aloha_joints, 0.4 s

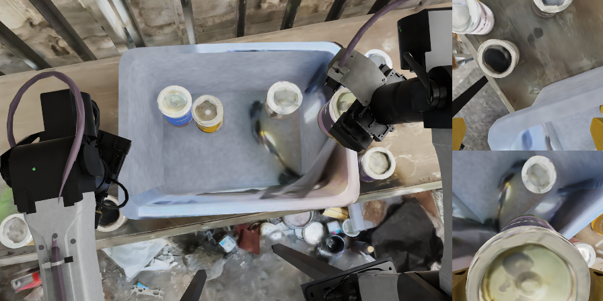R joints -12 98 112 -92 -12 -44, 331 -242 284, 25 16 -95, 56 -83 1, 72. L joints -6 107 114 -93 -8 -60, 349 196 236, 8 14 -99, 82 -58 -2, 93. Camera 219 11 885, 18 -5 -98, -29 -96 0
[-0.108, 1.863, 1.986, -1.628, -0.140, -1.055, 0.99, -0.205, 1.708, 1.963, -1.605, -0.209, -0.772, 0.77]

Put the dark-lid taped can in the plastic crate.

[0.027, 1.756, 1.807, -1.587, -0.074, -1.006, 1.00, -0.055, 1.811, 2.059, -1.590, -0.159, -0.589, 0.71]
